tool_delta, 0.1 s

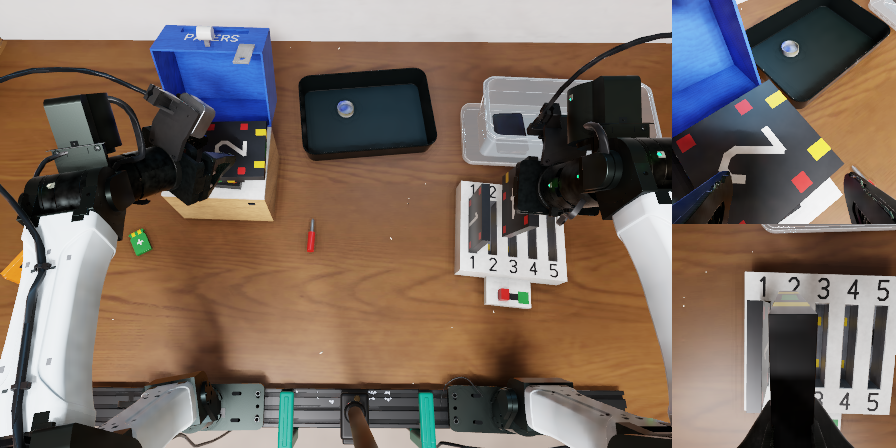R 283 574 242, 2 95 31, 100 0 -7, 14. L -177 554 299, 51 63 58, 79 -7 -61, 54. Camera 786, 0 95 32, 100 0 0

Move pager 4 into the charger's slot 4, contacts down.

R503482473510519482486 L497533514481510521501
